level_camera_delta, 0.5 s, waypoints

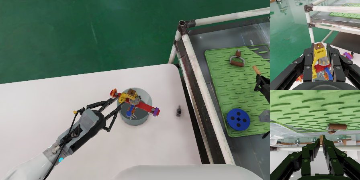R 498 773 388, 8 60 79, -99 0 11, 5. L -58 749 279, 68 20 70, 70 12 -71, 25. Camera 1037, 0 92 40, 100 0 0

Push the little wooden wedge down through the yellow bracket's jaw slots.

R312450512507436490495 L490434549480529551499
